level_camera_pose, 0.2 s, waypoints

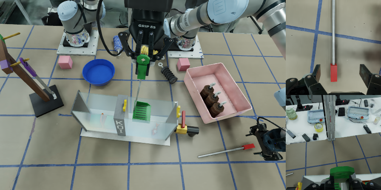R 19 319 259, -6 77 -63, -99 0 10, 23. L 532 681 157, -7 99 9, -20 -10 97, 74. Camera 796, 6 87 50, 100 -7 0
R505580315494577437401500510023 L633670289493599509480490597074

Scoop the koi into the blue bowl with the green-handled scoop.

R505585315494579439400499509000 L633670289493599510480489597074
